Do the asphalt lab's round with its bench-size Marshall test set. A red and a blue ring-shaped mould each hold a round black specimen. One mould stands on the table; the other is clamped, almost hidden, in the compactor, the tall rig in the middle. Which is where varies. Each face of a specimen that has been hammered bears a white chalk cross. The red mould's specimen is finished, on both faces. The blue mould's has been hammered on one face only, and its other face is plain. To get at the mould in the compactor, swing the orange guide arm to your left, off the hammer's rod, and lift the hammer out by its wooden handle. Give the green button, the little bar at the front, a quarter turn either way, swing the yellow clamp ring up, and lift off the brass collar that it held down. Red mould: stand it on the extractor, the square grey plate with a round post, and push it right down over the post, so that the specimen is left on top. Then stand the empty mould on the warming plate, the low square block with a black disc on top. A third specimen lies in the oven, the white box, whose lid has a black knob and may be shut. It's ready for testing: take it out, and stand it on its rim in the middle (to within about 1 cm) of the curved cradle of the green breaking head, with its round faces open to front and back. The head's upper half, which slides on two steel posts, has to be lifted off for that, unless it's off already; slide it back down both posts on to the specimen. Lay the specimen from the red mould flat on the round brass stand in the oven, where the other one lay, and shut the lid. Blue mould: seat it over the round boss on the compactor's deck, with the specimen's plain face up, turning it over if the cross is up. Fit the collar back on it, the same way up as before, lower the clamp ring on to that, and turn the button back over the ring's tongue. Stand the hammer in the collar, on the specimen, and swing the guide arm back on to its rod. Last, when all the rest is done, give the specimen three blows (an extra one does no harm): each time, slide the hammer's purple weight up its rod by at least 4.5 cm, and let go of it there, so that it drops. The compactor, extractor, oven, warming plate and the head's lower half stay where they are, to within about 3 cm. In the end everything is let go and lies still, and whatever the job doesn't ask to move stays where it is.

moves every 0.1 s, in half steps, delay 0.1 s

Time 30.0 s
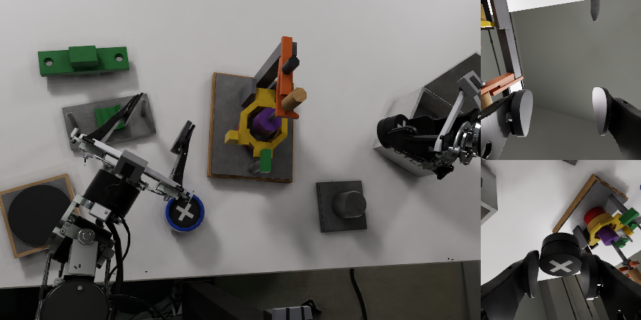C572 R588635289445577532421464450047e648590233 L515636289550492586414488549065e485622197

R346488448497482530490 L594498412548546498500
R349486443497484528490e435586515 L582498426544542500500
R349482441497484528490e421592512 L571496441538538500500
R365482445497486526490 L548498462526526499500
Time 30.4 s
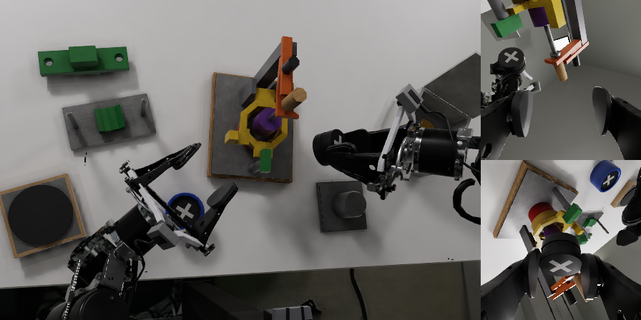C572 R561632280430567525433451444047e639603236 L531636272573469561432470567065e486622197

R384482454497488520490 L533498478518518499500
R420488464497492514490 L523496487512510499500
R443490473500492510490 L516498493508508500500
R467494486500496506490e468526494 L510498496504504498500
